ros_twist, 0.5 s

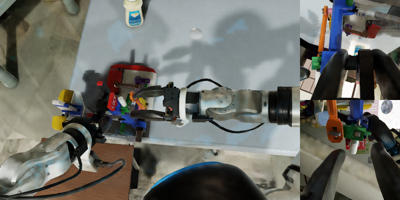R 282 4 197, 42 88 -24, -90 44 5, 40. L 290 89 147, 51 -49 -71, 45 85 -27, 25. Camera 111 33 661, 33 -11 -94, -32 -95 0

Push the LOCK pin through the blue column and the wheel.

right_twist: {linear: {x: -0.005, y: -0.011, z: 0.002}, angular: {x: 0.00, y: 0.00, z: 0.00}}
right_gripper: {position: 0.040}
left_twist: {linear: {x: -0.018, y: 0.017, z: 0.023}, angular: {x: 0.00, y: 0.00, z: 0.00}}
left_gripper: {position: 0.026}
